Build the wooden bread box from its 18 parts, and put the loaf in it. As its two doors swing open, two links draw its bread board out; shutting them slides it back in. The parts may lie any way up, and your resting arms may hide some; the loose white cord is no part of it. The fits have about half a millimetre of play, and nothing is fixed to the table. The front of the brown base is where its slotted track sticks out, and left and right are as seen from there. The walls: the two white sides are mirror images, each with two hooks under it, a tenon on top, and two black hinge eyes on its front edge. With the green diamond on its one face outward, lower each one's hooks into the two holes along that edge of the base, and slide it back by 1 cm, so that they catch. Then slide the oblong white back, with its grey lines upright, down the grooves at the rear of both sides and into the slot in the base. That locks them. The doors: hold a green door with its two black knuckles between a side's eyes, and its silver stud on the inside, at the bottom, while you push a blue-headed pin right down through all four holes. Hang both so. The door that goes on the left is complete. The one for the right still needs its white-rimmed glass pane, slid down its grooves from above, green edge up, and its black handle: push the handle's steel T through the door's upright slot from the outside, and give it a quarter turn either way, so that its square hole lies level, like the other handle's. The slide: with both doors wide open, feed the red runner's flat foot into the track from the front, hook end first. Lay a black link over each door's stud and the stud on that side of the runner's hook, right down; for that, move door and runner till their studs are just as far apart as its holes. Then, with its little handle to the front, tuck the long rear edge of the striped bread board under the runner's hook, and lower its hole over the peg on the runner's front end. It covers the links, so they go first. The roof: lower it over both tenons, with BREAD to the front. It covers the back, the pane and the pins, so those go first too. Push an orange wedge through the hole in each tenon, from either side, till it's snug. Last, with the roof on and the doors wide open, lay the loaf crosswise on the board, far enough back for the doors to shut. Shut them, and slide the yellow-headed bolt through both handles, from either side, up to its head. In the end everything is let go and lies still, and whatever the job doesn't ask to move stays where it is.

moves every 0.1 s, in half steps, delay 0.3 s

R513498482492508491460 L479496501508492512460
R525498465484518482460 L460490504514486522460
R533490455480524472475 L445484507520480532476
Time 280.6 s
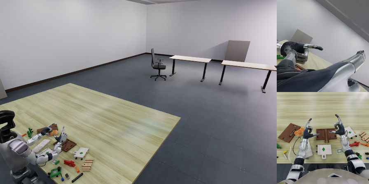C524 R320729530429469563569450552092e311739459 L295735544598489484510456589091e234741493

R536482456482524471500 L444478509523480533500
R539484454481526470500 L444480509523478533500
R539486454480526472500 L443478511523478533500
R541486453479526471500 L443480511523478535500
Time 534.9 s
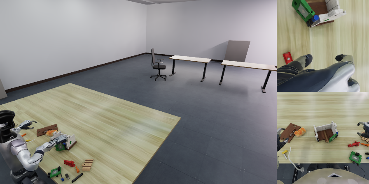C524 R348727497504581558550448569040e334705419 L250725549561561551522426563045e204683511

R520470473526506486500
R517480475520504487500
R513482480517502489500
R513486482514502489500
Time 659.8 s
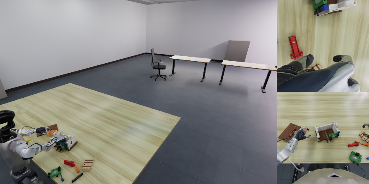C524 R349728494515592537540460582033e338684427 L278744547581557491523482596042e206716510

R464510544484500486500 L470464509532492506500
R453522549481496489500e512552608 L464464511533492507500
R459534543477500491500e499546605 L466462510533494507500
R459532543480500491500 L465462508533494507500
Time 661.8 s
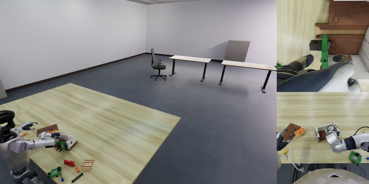C524 R316752523526596490528502596033e329713479 L251728549562564545520431570042e196694501

R498494504 L490488504511500502500
R499496503 L496490505508500502500
L498492504507500500500
L498494504
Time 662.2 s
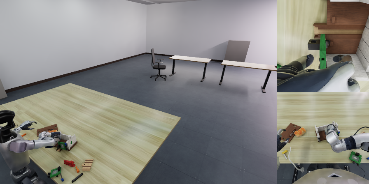C524 R316750524527596492528500596033e329713479 L250726549561562549521427566042e195693500

L498496501
L497498502
hold
hold
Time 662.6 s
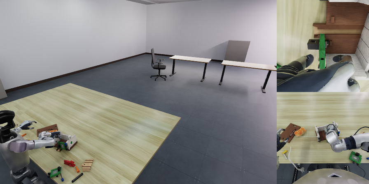C524 R316750525527596493527500596033e329713479 L249726549561561550521426564042e195693499

hold
hold
hold
R502514499
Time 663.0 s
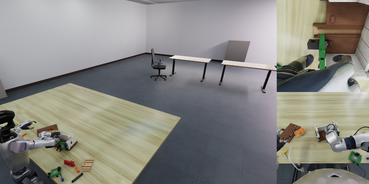C524 R316750525527596493527500596033e329713479 L249725550561561551521425563042e195693499

R503526498498498501500
R504530495
R504528495
R505524497
R504524495
R502518496
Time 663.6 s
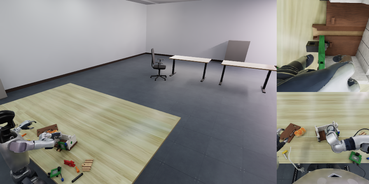C524 R316753525527596494526499597033e329715478 L249725550561560551521425563042e195693499

R501518494
R501520494
R501520494
R500514496
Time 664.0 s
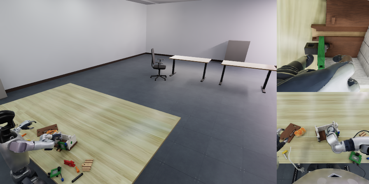C524 R317756525527596494526499596033e329717477 L249725550561560551521425563042e195693499

R498508497
R498506497
R500506496
R500506496
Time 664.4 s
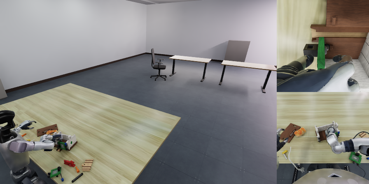C524 R318758525527596494526499596033e329718476 L249725550561560551521425563042e195693499

R500506496
R501504497
hold
hold
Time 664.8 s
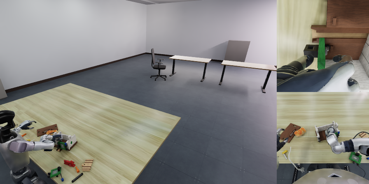C524 R317758524526596493527500596033e329718476 L249725550561560551521425563042e195693499

R500500500500498500468
R500500500501498502468
R499500498501500502492
R497500499500500500492
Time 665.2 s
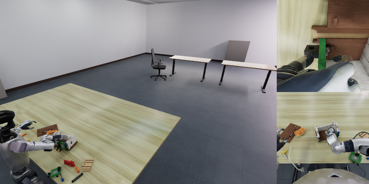C524 R317758524526596492526500596011e329719476 L249725550561560551521425563042e195693499

R498500501500500500492
hold
hold
hold
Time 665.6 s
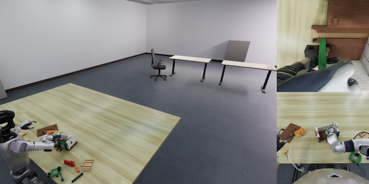C524 R318758524526596493526500596011e329719475 L249725550561560551521425563042e195693499

hold
R498500489500484500492
R497500481500470500492
R492500472500456500492
R493500471500454500492
R494500473500454500492
R496500472501456502492
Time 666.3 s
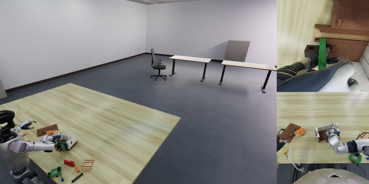C524 R317758522527596496516500599011e332718472 L249725550561560551521425563042e195693499

R499500472501456502492
R501500471501454502492
R502500473499454503492
R503500472498454501492
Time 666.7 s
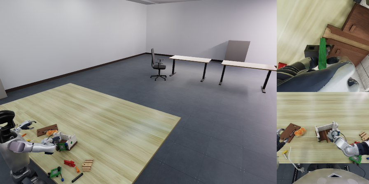C524 R317758517527596504486499599011e339714463 L249725550561560551521425563042e195693499

R504500473498456501492
R506500472501456502492
R507500474499456503492
R510500475499454503492
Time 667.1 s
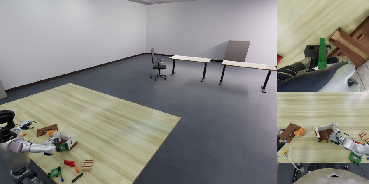C524 R319758512525596511460500592011e344707456 L249725550561560551521425563042e195693499

R513502475499454503492
R514502477499454503492
R515502479499454503492
R518500479499456503492
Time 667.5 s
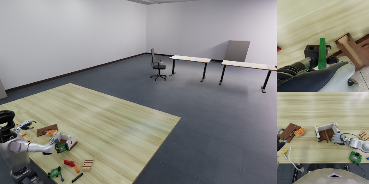C524 R320758509521596517440499580011e345701451 L249725550561560551521425563042e195693499

R517500482499458503492
R515500483499464503492
R513500487499470503492e500502500
R512500490501472502492e500504500
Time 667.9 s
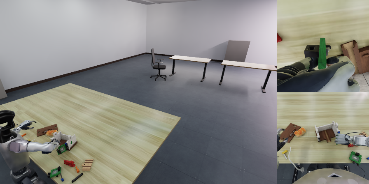C524 R324758505516596522421499561011e346697450 L249725550561560551521425563042e195693499

R513500491501472502492
R513500491499472503492
R508500495499480503492
R502500496499490503492
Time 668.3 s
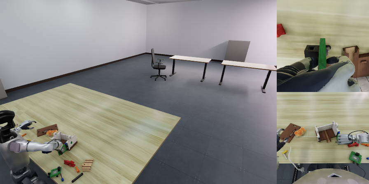C524 R327758503511596525410499543011e346697450 L249725550561560551521425563042e195693499

hold
hold
hold
hold
